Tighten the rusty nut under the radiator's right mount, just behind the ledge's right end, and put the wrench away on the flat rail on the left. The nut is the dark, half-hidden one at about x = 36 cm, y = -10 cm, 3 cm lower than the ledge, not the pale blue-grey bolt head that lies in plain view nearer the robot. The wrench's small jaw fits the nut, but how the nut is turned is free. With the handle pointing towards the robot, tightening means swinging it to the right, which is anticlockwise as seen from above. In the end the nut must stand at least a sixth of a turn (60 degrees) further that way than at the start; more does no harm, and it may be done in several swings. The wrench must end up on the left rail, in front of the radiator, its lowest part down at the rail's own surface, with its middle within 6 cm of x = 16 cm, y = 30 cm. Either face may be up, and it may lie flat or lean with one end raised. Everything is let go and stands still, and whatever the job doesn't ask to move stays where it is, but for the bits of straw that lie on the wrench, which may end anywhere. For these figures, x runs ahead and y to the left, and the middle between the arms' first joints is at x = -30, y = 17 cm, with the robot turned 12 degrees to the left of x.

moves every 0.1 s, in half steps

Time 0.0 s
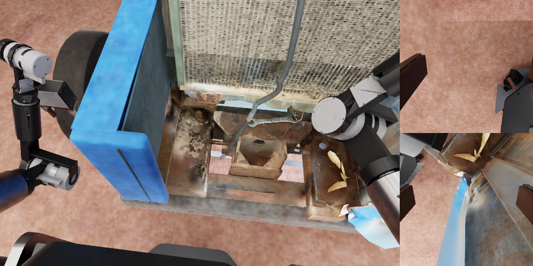C561 R610615322501600500581499558074e569613325 L387691375501600502599500487075e379685327

R495518509502484498500
R490538517504466496500
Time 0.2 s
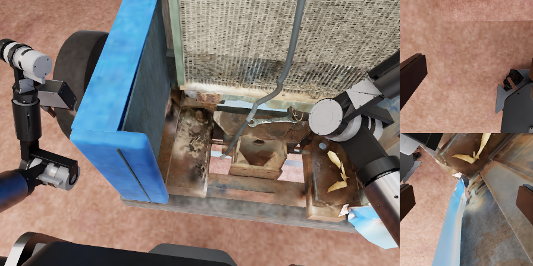C561 R609618323503600501576497565074e567615325 L387691375501600502599500487074e379685327

R484556524503450494500
R481566528503442494500
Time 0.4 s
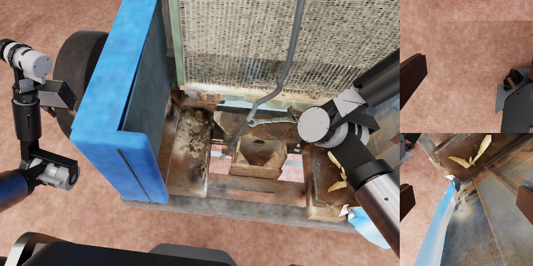C561 R607624326505600503561494579074e563621323 L387691375501600502599500487074e379685327

R479570530505438493500
R479572530505436493500e484580486
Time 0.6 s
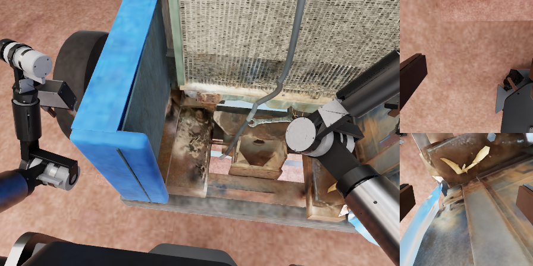C561 R605631329506600507540491591074e559628321 L387691375501600502599500487074e379685327

R479572530505438493500e498588486
R485574532505438491500
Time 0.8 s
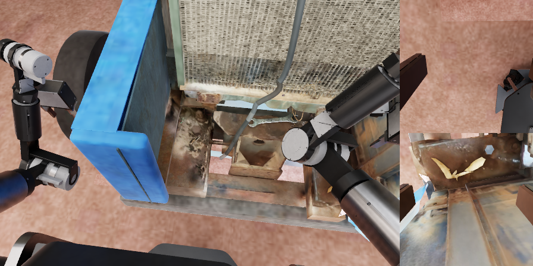C561 R603639333507599511517488598074e559636320 L387691375501600502599500487074e379685327

R481572530505438491500
R477572531505438491500e501582476
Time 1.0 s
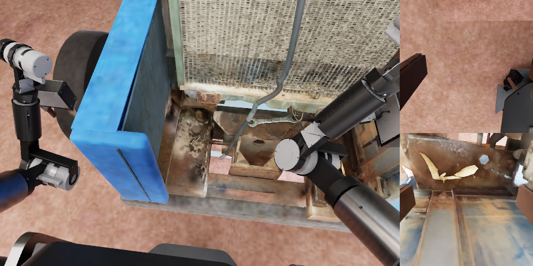C561 R601646336507599515493486599074e557644317 L387691375501600502599500487074e379685327

R473568531503438488500e511586475
R475564531500438484500
